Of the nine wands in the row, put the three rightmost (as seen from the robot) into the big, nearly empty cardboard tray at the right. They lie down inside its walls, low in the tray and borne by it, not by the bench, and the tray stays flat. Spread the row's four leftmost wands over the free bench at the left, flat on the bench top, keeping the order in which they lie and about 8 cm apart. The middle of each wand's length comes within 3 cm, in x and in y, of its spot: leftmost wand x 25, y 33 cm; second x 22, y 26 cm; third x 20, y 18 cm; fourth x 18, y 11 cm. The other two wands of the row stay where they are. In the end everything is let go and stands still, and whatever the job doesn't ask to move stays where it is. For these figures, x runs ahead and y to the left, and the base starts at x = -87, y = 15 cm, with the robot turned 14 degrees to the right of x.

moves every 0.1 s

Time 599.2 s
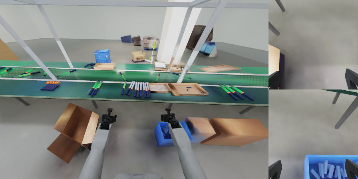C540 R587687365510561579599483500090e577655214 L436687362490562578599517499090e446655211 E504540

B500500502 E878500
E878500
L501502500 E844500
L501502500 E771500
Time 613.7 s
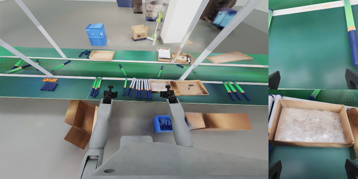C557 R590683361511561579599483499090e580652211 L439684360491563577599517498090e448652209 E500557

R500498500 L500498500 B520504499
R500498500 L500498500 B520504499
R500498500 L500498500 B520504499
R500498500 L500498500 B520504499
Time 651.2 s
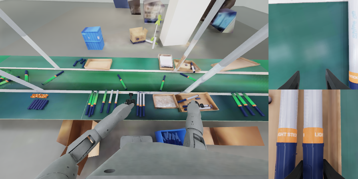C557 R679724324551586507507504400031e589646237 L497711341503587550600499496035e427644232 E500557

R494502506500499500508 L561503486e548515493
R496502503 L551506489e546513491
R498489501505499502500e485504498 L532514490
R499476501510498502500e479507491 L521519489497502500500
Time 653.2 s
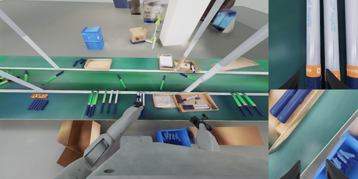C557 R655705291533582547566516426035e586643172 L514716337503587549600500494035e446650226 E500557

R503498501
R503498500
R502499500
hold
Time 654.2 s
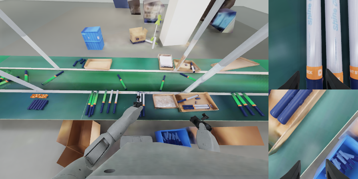C557 R656705291534581547566515426035e586643172 L513719338503588548600500493035e447650227 E500557

L500502511e509501503
L501503508e509501501
L503506505
L503512501
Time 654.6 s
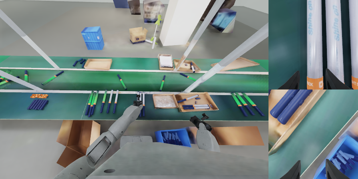C557 R656705291534581547566515426035e586643172 L514720341503587548600500493035e450650229 E500557

L501511504
L500506506
L501503509
L502504510502498499500
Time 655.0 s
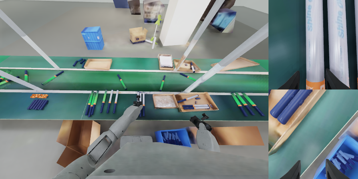C557 R656705291534581547566515426035e586643172 L513724341503588547600500493035e451650230 E500557

L501505507e507501502
L501505506
L501506506
L501505505501499500475
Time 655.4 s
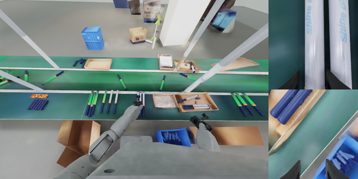C557 R656705291534581547566515426035e586643172 L514727343503588547600500494031e453650231 E500557

L500502503501500500475
L500498504502499500485
L499498504502499500485
L500498504502499499485
L500498504
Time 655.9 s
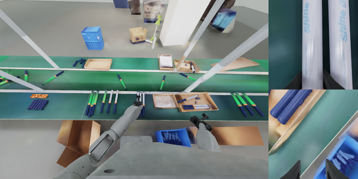C557 R656705291534581547566515426035e586643172 L514727343503588548600500494026e453650231 E500557

L500498503
L500495502
L501492502
L500490501
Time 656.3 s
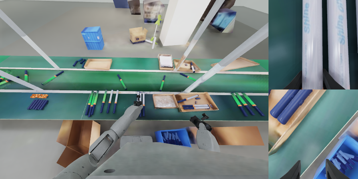C557 R656705291534581547566515426035e586643172 L515725343504587549600499494026e453650231 E500557

L500489500
L499494499
L498499498e503501496
L498502496e503501496
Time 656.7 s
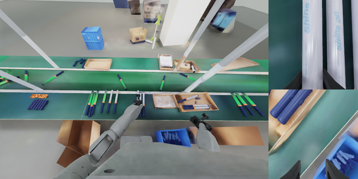C557 R656705291534581547566515426035e586643172 L513722345503586550600499495026e453650231 E500557

L499502496
L502501496
L503501497
L502500498
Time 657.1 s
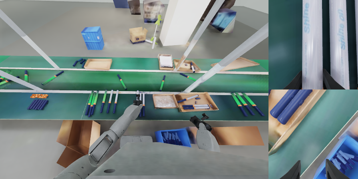C557 R656705291534581547566515426035e586643172 L513723345503587550600499495026e453650230 E500557

L501500498
hold
hold
hold
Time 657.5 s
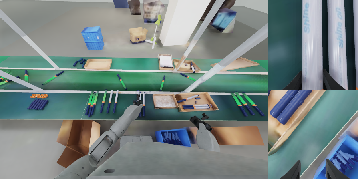C557 R656705291534581547566515426035e586643172 L514723344503587549600499495026e453650230 E500557

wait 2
L498489500
L496478501
L480476505
L463483506500499500490
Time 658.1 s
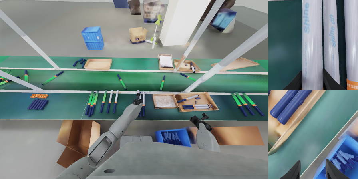C557 R656705291534581547566515426035e586643172 L512715344505587549600497494026e450650228 E500557

L439494509
L426501511500497502490
L424505509500497502490
L425505508500498502490
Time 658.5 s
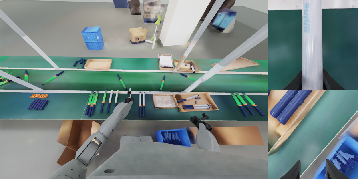C557 R656705291534581547566515426035e586643172 L486714349502587549600499497026e435647227 E500557

L433504508499499501490
L435503508499498501490
L451513507
L466524504e480492508
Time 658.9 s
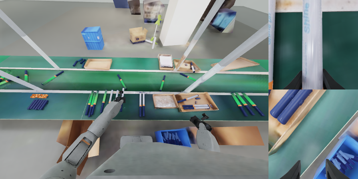C557 R656705291534581547566515426035e586643172 L464718351501588548600500498026e423644228 E500557

L484527501e489495509
L494520503
L496509508
L497504508503498500490
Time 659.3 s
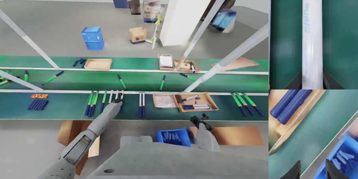C557 R656705291534581547566515426035e586643172 L461726350501589547600500498026e421643229 E500557

L499501506
L501500504
L500499504501500500514
L499499504501500500510
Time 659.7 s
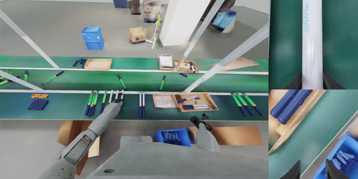C557 R656705291534581547566515426035e586643172 L462726350501588547600500498031e422643230 E500557

L498499504501499500508
L498499503
hold
hold
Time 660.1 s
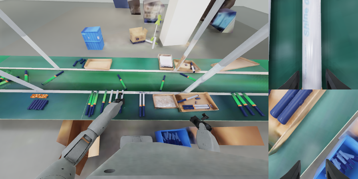C557 R656705291534581547566515426035e586643172 L462726351501588548600500499036e422643230 E500557

hold
hold
L500490501
L500480501
L501468494501501500500e483495492
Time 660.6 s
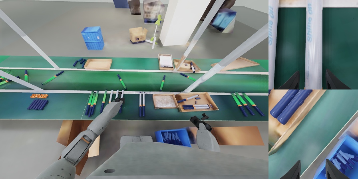C557 R656705291534581547566515426035e586643172 L462720352500587550600500500036e421643229 E500557

L502463486e478493486
L497472467503502500500
L497485449504501500500
L498497436504501501500
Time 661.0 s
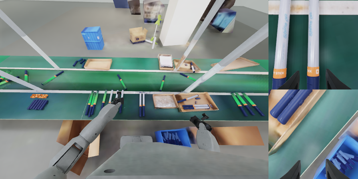C557 R656705291534581547566515426035e586643172 L462707346501584555600499500036e413640221 E500557

L500501433504501501500
L500499446504501500500
L499497457504501500500
L499497471
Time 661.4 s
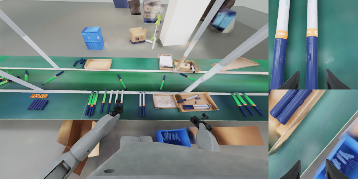C557 R656705291534581547566515426035e586643172 L462708324501581559600499499036e405637203 E500557

L499497479502501500500
L499498489e500499487
L500498495e503501491
L500501496
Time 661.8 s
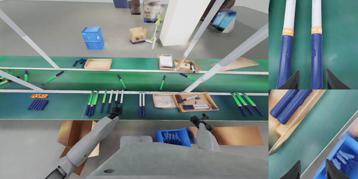C557 R656705291534581547566515426035e586643172 L460706321500578562600500500036e404635198 E500557

L505502495
L504502496
L503502496
L502501497
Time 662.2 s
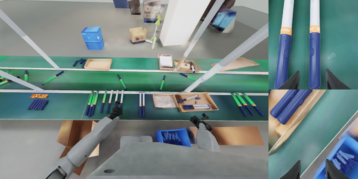C557 R656705291534581547566515426035e586643172 L461706320500578562600500500036e404635198 E500557

L501501497
hold
hold
hold
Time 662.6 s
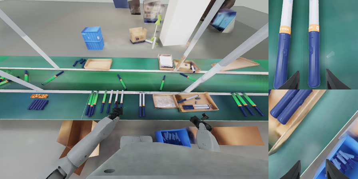C557 R656705291534581547566515426035e586643172 L461706320501579562600500499036e404635198 E500557

hold
hold
hold
hold
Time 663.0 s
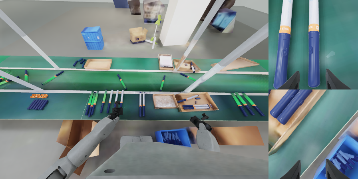C557 R656705291534581547566515426035e586643172 L461706320501579561600500499036e404635198 E500557

hold
hold
hold
hold
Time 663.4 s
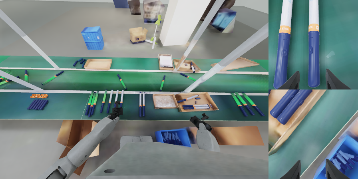C557 R656705291534581547566515426035e586643172 L461706320501579561600500499036e404635198 E500557

hold
hold
hold
hold
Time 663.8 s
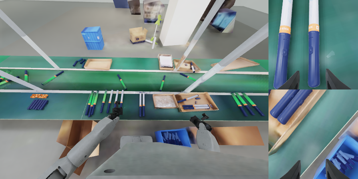C557 R656705291534581547566515426035e586643172 L461706320501579561600500499036e404635198 E500557

done
